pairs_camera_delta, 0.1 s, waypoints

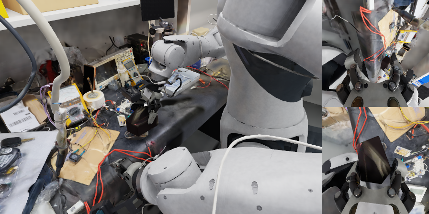R -70 36 724, -38 88 29, -63 -47 61, 91. L -103 188 516, -56 26 79, -52 -85 -9, 79. Camera 562, 0 -79 -61

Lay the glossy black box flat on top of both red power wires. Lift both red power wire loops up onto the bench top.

R: position x=+0 y=+0 z=+0 rotation rx=-0.1 ry=+0.6 rz=+0.0 grip=-41 | L: position x=+1 y=+3 z=+0 rotation rx=-0.2 ry=-0.1 rz=-0.4 grip=+1
